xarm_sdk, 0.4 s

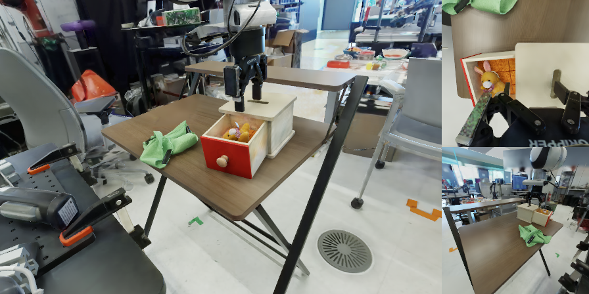R 701 -91 120, -1 0 -100, 97 22 0, 81. Camera 305 -459 323, 54 67 -50, 74 -67 -9
arm.set_servo_cartesian([700.7, -90.7, 120.0, -179.7, -0.2, 102.9])
arm.set_gripper_position(765)

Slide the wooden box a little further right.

arm.set_servo_cartesian([703.3, -91.1, 118.2, -180.0, 0.0, 102.6])
arm.set_gripper_position(763)
